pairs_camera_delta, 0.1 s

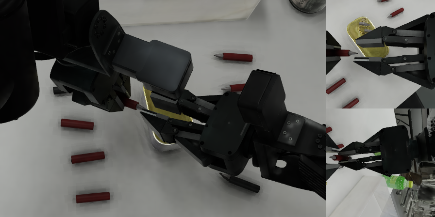R -6 3 805, -87 -28 40, 44 -82 38, 18. L -61 -17 820, 20 36 91, -41 87 -26, 11. Camera 856, 17 -34 -93

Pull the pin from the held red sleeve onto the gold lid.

R: position x=-11 y=-3 z=+2 rotation rx=+0.0 ry=-0.2 rz=-0.1 grip=+1 | L: position x=+0 y=+0 z=+0 rotation rx=+0.0 ry=+0.1 rz=-0.1 grip=-11
